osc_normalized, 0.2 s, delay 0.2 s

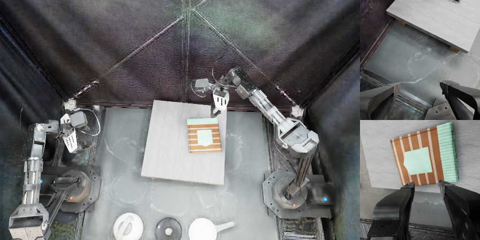R 288 -121 235, -28 28 -92, 94 -9 -32, 33. L 164 369 245, 23 -53 -82, -90 -43 2, 60. Camera -211 2 1234, 42 1 -91, 3 -100 0

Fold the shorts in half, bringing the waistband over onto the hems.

[-0.081, -0.156, 0.058, 0.000, -0.151, -0.065, -0.11, 0.000, 0.000, 0.000, 0.000, 0.000, 0.000, -1.00]
